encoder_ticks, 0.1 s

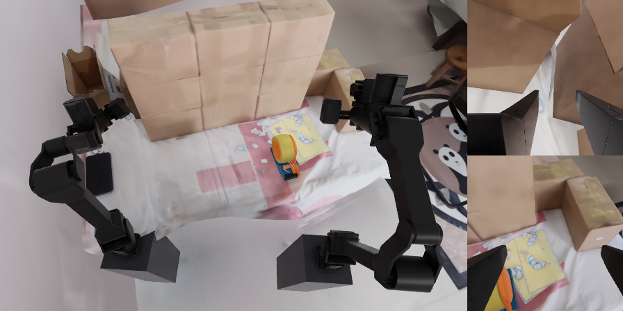R joints 0 69 74 -43 0 0, 351 -312 301, 79 0 -62, 0 -100 1, 86. L joints 24 97 46 23 17 -20, 437 454 116, 88 9 -46, 31 -85 43, 33. Camera -140 -7 845, 50 1 -87, 6 -100 2
2042,2830,2889,1554,2047,2044,86,2324,3156,2568,2309,2236,1823,33

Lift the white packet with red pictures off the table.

2042,2830,2889,1554,2047,2044,86,2313,3309,2594,2538,2236,1759,26
